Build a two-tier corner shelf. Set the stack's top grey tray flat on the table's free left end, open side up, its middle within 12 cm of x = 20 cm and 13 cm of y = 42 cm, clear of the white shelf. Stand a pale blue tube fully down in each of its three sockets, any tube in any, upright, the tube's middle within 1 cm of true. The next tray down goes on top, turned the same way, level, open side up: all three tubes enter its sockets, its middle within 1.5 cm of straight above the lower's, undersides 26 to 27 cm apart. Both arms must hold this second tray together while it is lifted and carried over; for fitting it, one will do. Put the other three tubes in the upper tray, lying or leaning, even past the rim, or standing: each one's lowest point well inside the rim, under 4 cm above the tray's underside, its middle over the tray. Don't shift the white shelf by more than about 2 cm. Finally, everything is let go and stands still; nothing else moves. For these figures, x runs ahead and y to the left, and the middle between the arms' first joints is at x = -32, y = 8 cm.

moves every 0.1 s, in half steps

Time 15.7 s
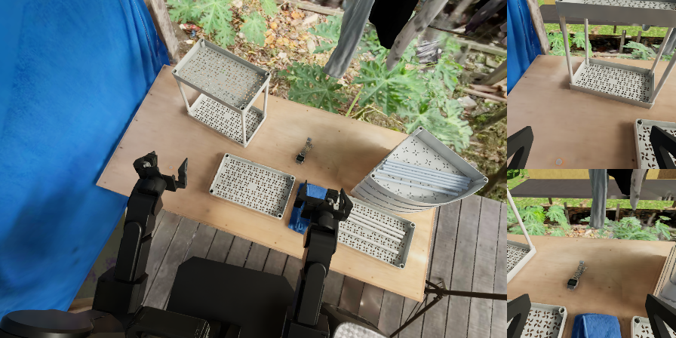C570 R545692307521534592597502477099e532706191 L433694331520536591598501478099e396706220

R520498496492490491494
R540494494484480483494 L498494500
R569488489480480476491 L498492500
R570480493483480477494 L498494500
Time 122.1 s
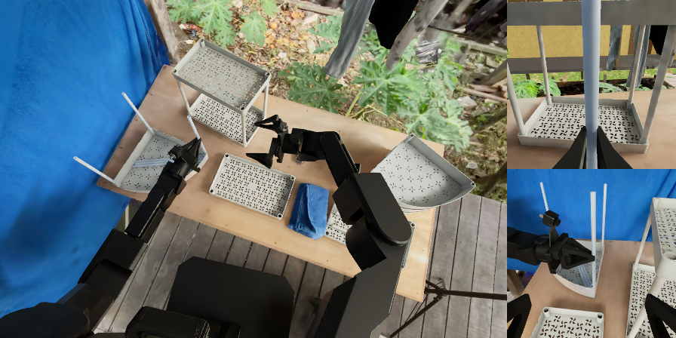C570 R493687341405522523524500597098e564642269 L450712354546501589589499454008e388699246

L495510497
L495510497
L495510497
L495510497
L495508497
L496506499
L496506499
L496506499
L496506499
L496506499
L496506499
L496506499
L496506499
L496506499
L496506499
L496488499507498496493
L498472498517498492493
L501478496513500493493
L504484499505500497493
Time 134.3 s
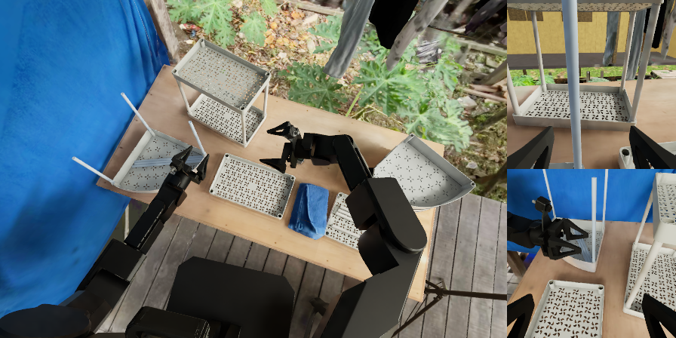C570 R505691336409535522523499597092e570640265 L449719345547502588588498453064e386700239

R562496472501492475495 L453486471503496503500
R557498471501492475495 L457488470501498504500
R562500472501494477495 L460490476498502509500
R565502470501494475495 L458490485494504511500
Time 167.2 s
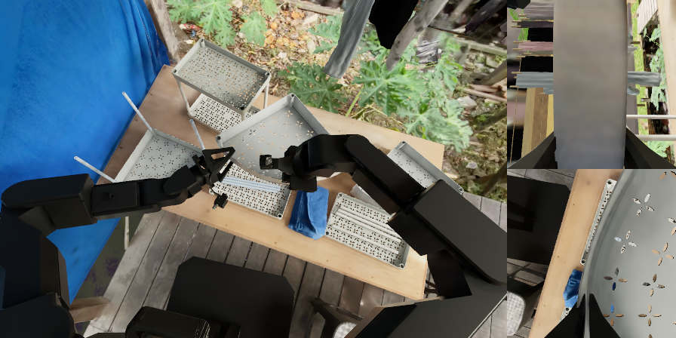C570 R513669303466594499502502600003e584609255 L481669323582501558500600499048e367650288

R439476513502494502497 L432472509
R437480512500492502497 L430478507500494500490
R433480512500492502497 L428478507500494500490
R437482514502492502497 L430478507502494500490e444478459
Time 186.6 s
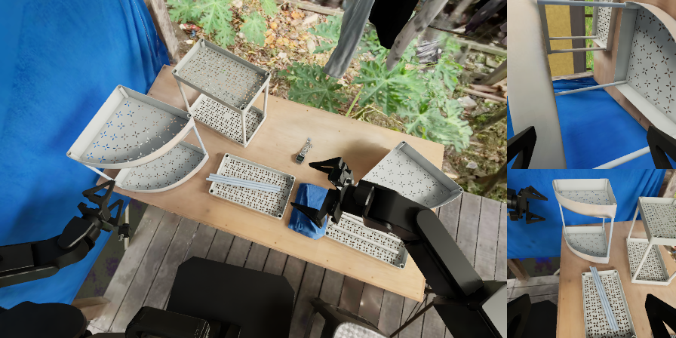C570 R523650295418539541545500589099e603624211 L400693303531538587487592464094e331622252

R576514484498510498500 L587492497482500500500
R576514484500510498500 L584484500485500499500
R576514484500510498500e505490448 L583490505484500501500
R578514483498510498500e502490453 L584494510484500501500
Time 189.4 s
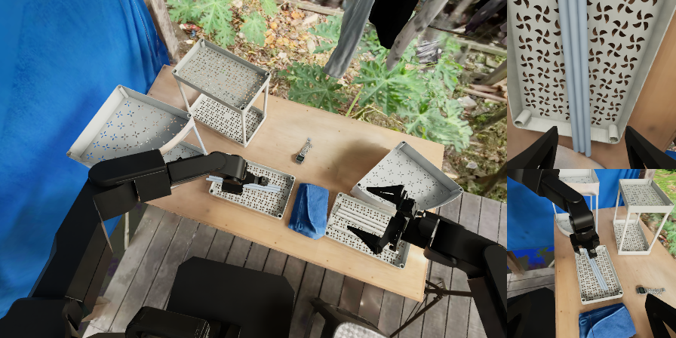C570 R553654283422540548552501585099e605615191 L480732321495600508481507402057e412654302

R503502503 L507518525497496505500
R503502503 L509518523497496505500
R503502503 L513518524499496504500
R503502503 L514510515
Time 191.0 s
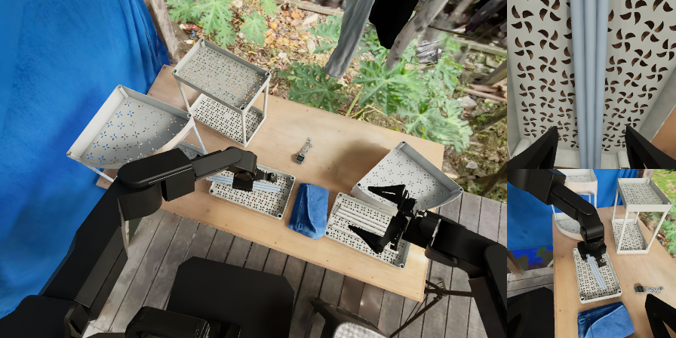C570 R554655283422540548553500585099e605615191 L486741325491600502484500401057e427654301

L496494509
L496494509
L497494507
L497498505
hold
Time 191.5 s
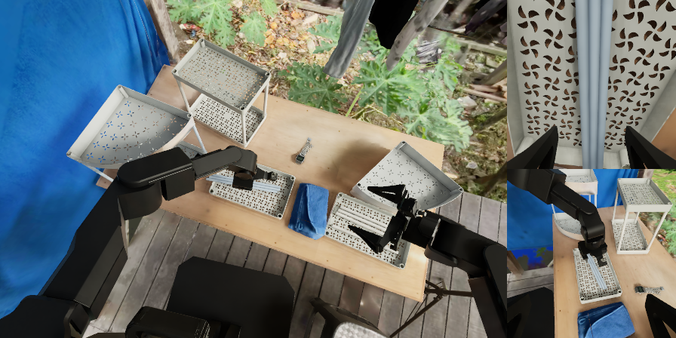C570 R554655283422540548553500585099e605615191 L486740326491600502483501401057e427653301

hold
L497500503
L497500503
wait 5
L496512501
L496526499
L493522497
L500522492
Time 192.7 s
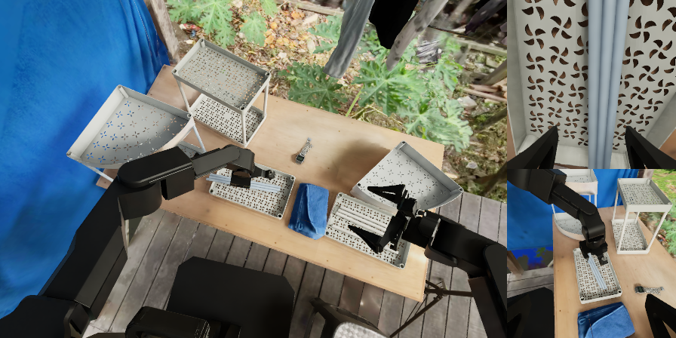C570 R554655283422540548553500585099e605615191 L484742328491599504484502401057e428653301

L507526484
L506530482
L506524482
L505520485
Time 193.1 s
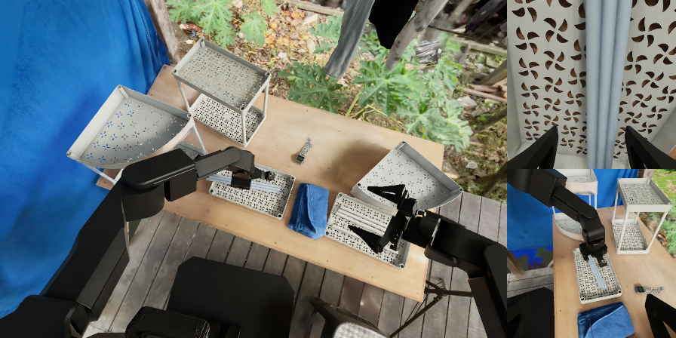C570 R554655283422540548553500585099e605615191 L484745328491600504484502401057e430655300

L505520487
L504524483
L504526481
L506522482
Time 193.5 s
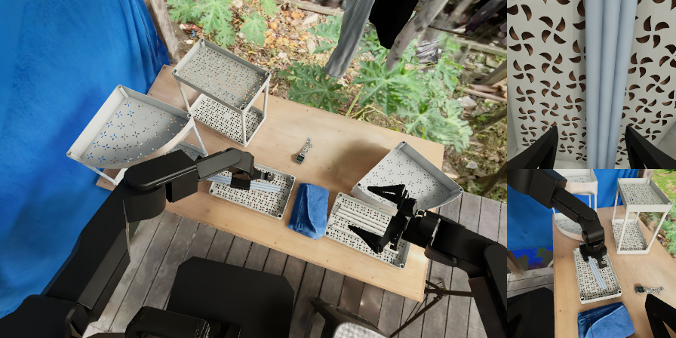C570 R554655283422540548553500585099e605615191 L484747328491600504484502401057e430655300

L507516484
L507510486
L507510484
L507510484
L507510484
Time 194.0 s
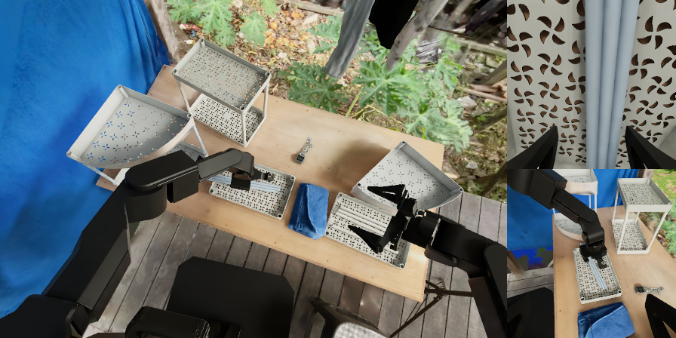C570 R554655283422540548553500585099e605615191 L484748328491599504484502401057e431656299

L507510484
L505508487
L505502493
hold
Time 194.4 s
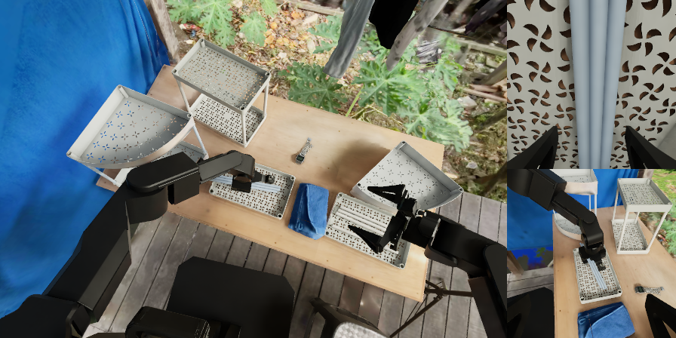C570 R554655283422540548553500585099e605615191 L484749326491600503484501401057e432656299

L502500500498502498494
L502500500498502498494
L500498502500498500489
L502498502500500500489
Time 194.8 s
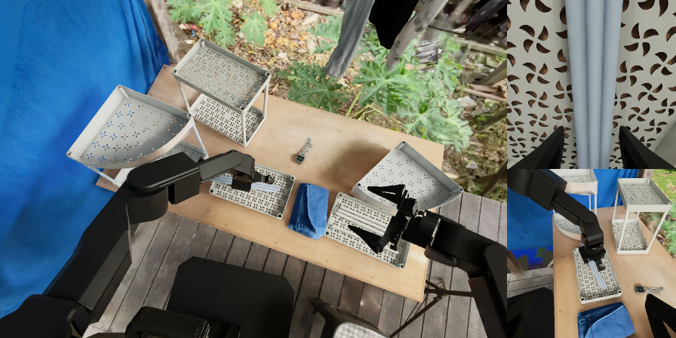C570 R554655283422540548553500585099e605615191 L484749326491600502483500401043e432656299

L502498500500500500489
L502498502500500500489
L504498499500500500489
L502498502502500500489
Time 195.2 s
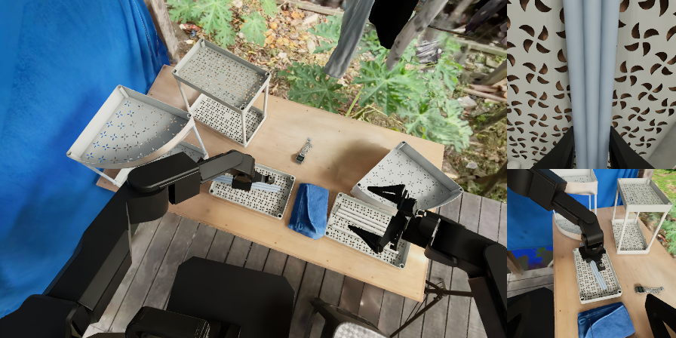C570 R554655283422540548553500585099e605615191 L484749326491600502483500401027e432656299

L504498499500500498489
L502498500500500500489
L500498500500500500494
L502498500500500500494
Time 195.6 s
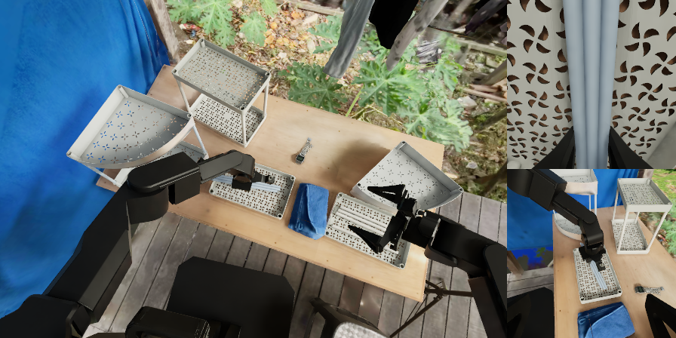C570 R554655283422540548553500585099e605615191 L484749326491600502483500401026e432656299

L502498500500500498494
L504498499500500498505
hold
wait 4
L500492500
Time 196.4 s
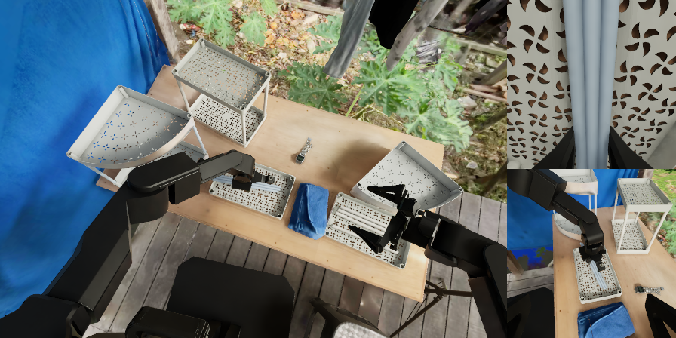C570 R554655283422540548553500585099e605615191 L484749326491600502483500401026e432656299

L500488502
L498474502
L498462502
L498436509
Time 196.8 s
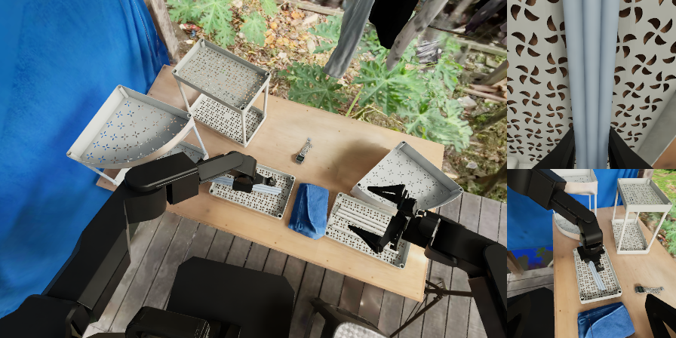C570 R554655283422540548553500585099e605615191 L485746323489599500483499402026e429656300

L497416515503496495500
L506394507502496491500
L511384496499496488500
L515374493501496485500
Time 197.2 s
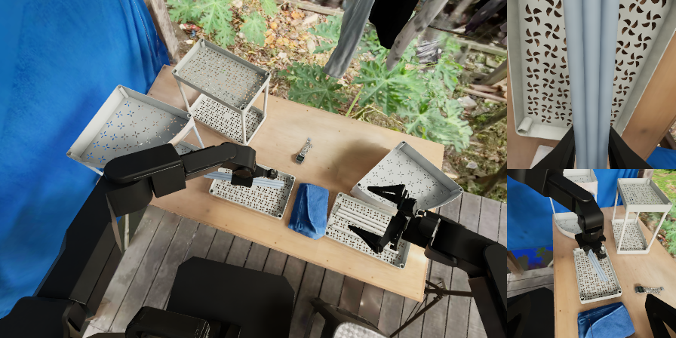C570 R554655283422540548553500585099e605615191 L486727322492600499487498401026e420650303

L513370493503496487500
L512370491503496487500
L514372489501498487500e468424521
L503374493501498487500e466412522
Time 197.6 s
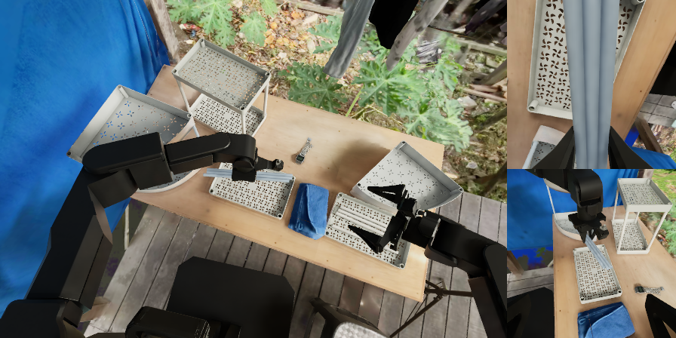C570 R554655283422540548553500585099e605615191 L490703319501600497492497400026e413640306

L485376505507498494500
L464390502
L458394503503498493500
L443390512505498495500e433408500
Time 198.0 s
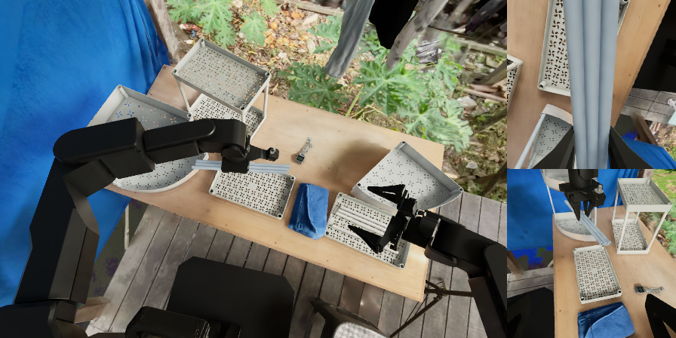C570 R554655283422540548553500585099e605615191 L484682318503600496493496400026e404627308

L430388519505498497500e427390495
L415408531508500500500
L410432528
L414460529499498496500e425450475
